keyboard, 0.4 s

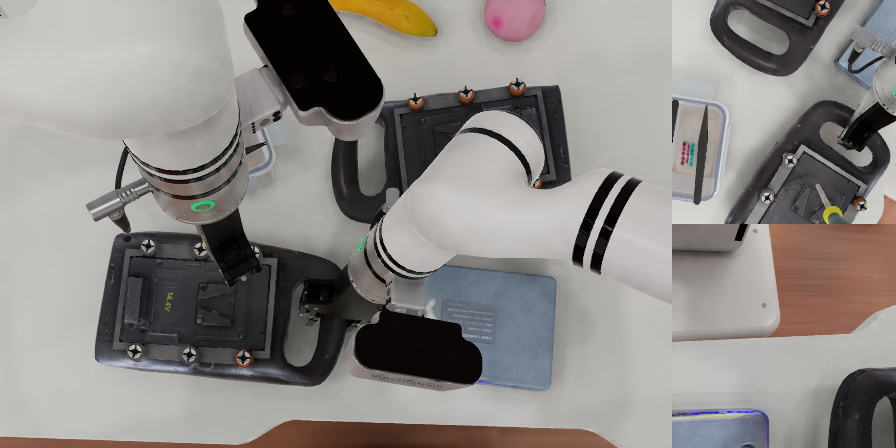R -53 757 119, -36 93 -13, -93 -34 11, 34. L -120 552 141, -10 99 -5, 50 1 -87, 19. Camera 800, -6 96 27, 100 7 0

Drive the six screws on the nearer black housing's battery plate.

R> x34 L> a2 f11 s45 q7 x19
